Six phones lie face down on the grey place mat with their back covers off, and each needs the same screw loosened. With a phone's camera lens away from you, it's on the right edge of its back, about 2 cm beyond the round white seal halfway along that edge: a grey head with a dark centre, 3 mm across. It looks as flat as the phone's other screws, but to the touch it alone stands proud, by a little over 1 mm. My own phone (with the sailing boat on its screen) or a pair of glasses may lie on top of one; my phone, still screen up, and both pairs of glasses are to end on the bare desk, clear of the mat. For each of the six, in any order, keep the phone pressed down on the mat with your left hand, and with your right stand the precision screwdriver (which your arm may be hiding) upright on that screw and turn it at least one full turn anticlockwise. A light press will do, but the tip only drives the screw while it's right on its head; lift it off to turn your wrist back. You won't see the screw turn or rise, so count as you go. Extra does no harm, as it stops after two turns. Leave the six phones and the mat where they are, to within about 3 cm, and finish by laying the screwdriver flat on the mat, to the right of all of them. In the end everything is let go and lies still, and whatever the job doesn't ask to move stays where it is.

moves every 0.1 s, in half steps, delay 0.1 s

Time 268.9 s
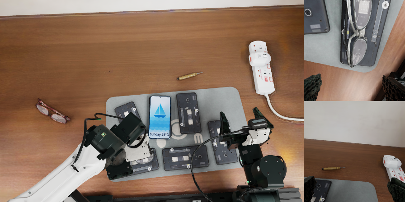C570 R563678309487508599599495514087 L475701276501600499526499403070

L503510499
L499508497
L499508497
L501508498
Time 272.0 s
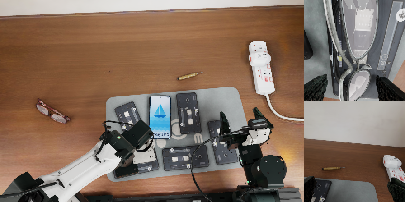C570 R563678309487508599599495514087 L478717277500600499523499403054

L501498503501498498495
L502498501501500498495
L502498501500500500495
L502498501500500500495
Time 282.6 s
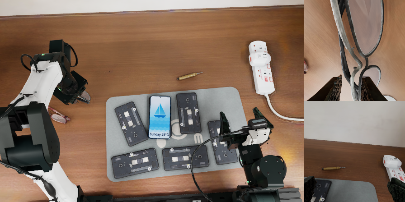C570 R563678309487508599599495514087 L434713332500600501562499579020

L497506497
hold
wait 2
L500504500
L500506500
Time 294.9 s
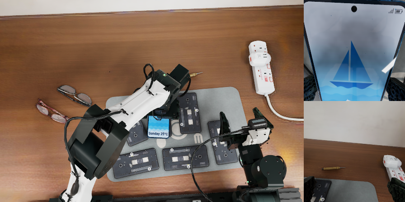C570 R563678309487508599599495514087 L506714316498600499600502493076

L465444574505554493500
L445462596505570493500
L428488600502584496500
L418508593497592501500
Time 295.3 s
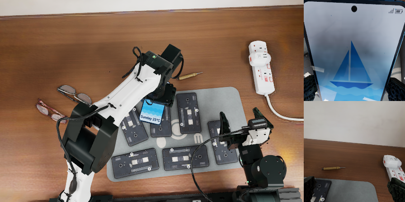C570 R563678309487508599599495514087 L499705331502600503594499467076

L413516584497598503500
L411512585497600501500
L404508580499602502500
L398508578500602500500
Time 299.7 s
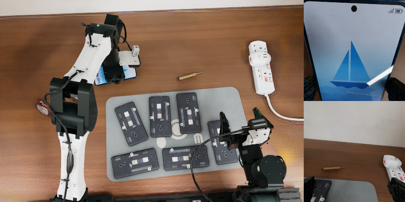C570 R563678309487508599599495514087 L466717358501600501521501402076

L498530484496500500514
L497526486496500500511
L496522483493500501507
L498516484493500501500
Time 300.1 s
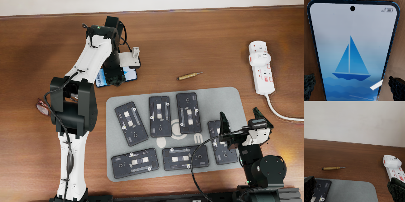C570 R563678309487508599599495514087 L466719358501600501521501402086

L497516486493500501500
L497516486493500501500
L497516486
L497516486
L498512488
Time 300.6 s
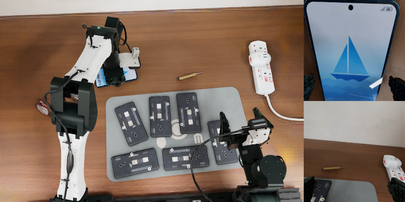C570 R563678309487508599599495514087 L465720357501600500521499402086

L498508495
L499506497
L501506498
L501504498
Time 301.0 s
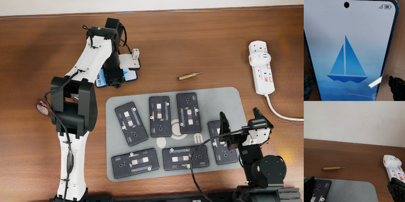C570 R563678309487508599599495514087 L465720357501600499521499402086

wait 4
L500498500
L500494500
L500490500
L500486500
L499480502
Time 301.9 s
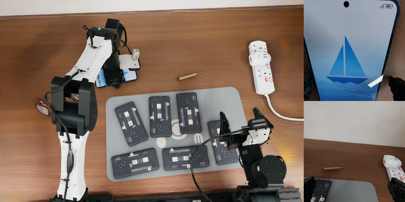C570 R563678309487508599599495514087 L465721356500600498521498402086

R497488503492498492500 L502468505
R492478508486494483500 L501456507
R483446523469484460460 L510434517511502496500
R472416538457474442460 L516416524516504494500
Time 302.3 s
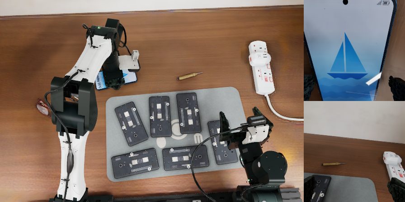C570 R563677310487522597598491516067 L465718354500600494521495402086

R456406566450458424465 L547414531532516488494
R446410588452446416483 L579412539546526479494
R443440611454436415492 L616420529563542471460
R443464621455430417500 L650430511570556465462
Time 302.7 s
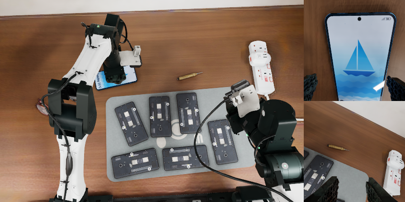C570 R555667322480563575582469548032 L472713361507599514513513402062

R438498622458426425500 L658438473572566464482
R435520620463422434500 L653444444570568465500
R433544608466420442500 L631438413568568469500
R434566598466420448500 L620428400570566469500
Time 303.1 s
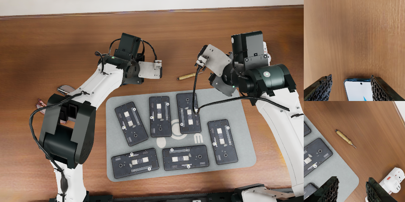C570 R545672341484589542544468584032 L495709356534581547488554416044

R433590580465420456500 L598420381567564472500
R436602568464422463500 L583418370566560474500
R441612551466424468500 L562418361563556475500
R444618539468428473500 L550420356562554477500
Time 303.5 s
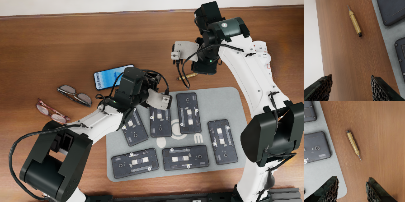C570 R534690353493599513503487599032 L508700337561553559478583449044

R457608523474440480500 L533426359556548481500
R467598516482452486500 L524432364552542481500
R482566507491470492500 L519442395539534484500
R489542504495482496500 L514454423529526489500
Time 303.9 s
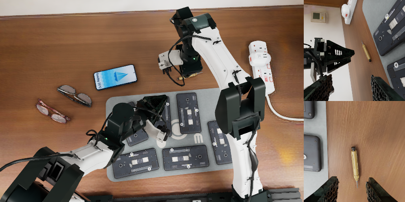C570 R529708355500600497478503598032 L511692316577530556479595478044

R491520505501488498500 L511462459518516493500
R492512503501492498500 L512466477514510493500
R494512499498494499500 L514466489511508494500
R494512498 L513468490509506493500
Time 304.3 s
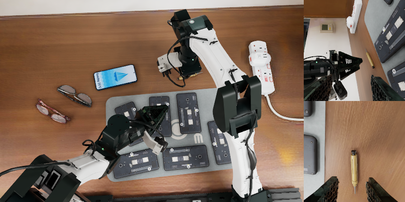C570 R529709356500600498476502597032 L511691312580527554478596484044

R493512497 L512468492509506495500
R493512497 L512470492507506494500
R494510498 L509474493507504494500
R494508499 L506484496
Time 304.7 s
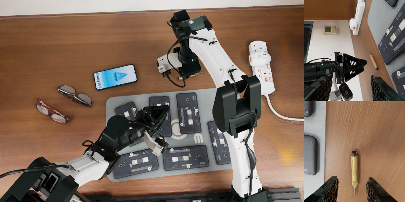C570 R529710355501600497474503597032 L512689311582524552479597487044

R496502500 L503488499
R497498503 L502492501
R499496502 L501496503
R499496502
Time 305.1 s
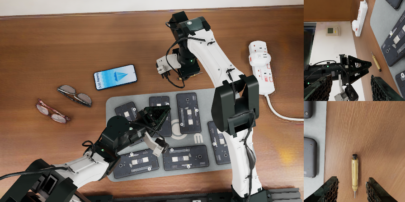C570 R528711355501600496474504596032 L513687311582523552480597488044

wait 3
R499502502
R501508503
R501514503
R502520501
R503524499498502499500
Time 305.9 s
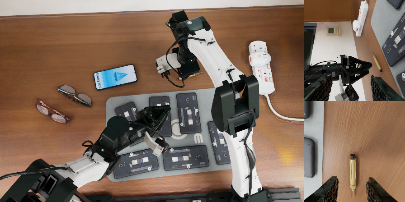C570 R528711356500600498474502596032 L513687311582523552481597488044

R507530494
R508536491494502498500
R509538489493502497500
R508538486493502497500
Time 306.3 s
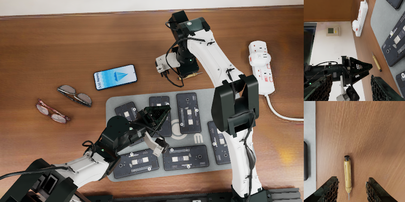C570 R528712357500600500474500596032 L513687311582523552480597488044

R510538487493502497500
R510536487493502497500
R508536486493502497500
R508538486494502498500
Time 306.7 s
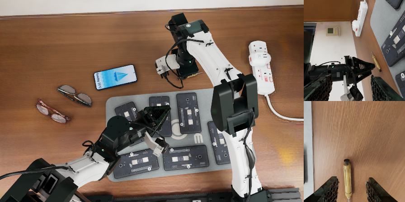C570 R527715358500600500474500596032 L513688311582523552480597488044

R508536486494502498500
R511532485493502497500
R510526487494502498500
R510528487494502498500
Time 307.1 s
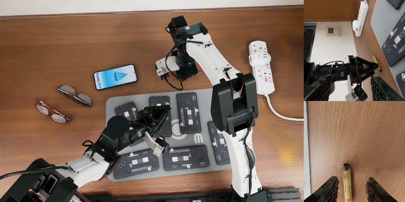C570 R527717358500600500474500596032 L513687311582523552481597488044

R509528484493502497500
R510526487493502497500
R510526487494502498500
R509528489494502498500
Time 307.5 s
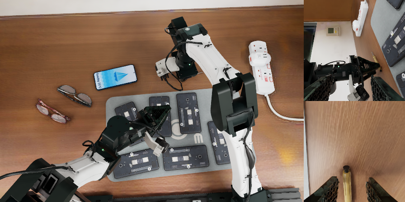C570 R528719357500600500474500596032 L513687311582523552481597488044

R510528487494502498500
R510526487494502498500
R509528484493502497500
R508526486493502497500
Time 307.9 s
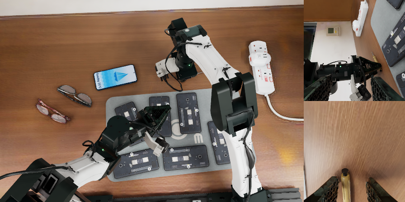C570 R528720357500600500474500596032 L513687311582523552481597488044

R510526487493502497500
R510522487494502498500
R509518489494502498500
R509518489494502498500
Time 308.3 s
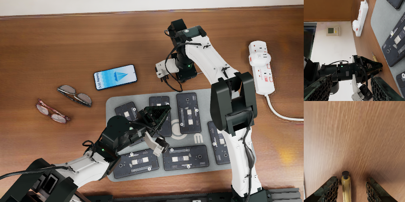C570 R528721357500600499474501596032 L513687311582523552481597488044

R509516489494502498500
R507516488494502498500
R507512490
R500500500500500500500
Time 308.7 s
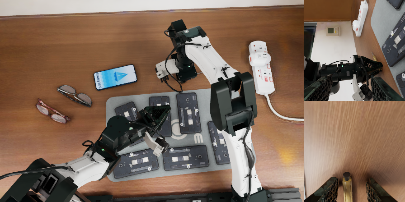C570 R528722357500600499474501596032 L513687311582523552481597488044

hold
R500498500
R501496498
R501494498
R501496498
R504492495498502499500
R508490491496504498500
R507490494498504499468
R507492494498502499468
R506492496498502499490
R506492496498502499491
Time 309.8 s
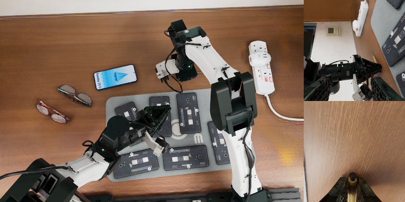C570 R528722356500600498474502596010 L513687311582523552481597488044

R505492498498502499491
R504492500500502500491
R501492503
R501492503
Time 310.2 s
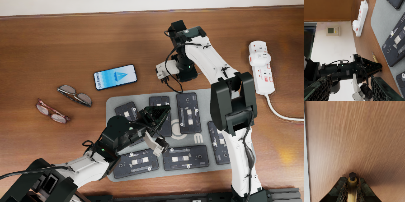C570 R528722356501600497474503597010 L513687311582523552481597488044

R501492503
R499492502
R499492502
R499492502
R499492502
R499492502
R499492502
R499492502
R499494502
R499494502
R499494502
R499494502
R499494502
R499494502
R499494502
R499494502
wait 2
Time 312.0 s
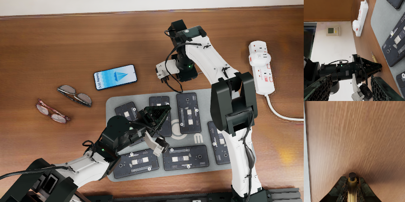C570 R528721356501600497474503597009 L513687311582523552481597488044

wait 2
R500490500 L503500497490498493500
R500480500 L506500496480496487500
R501456492500512500491 L514500493454488471500
R504432486501524503491 L521502487431482457500
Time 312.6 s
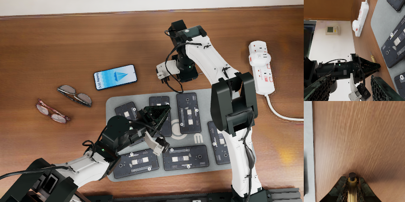C570 R529719354502600494475506597009 L514687310583523552486597480044

R508416462501552507491 L525500487411476444500
R511410444500574511491 L524504489397470436500
R520424408491594511491 L526502490389466430500
R526444391484606513491 L526502490383464427500
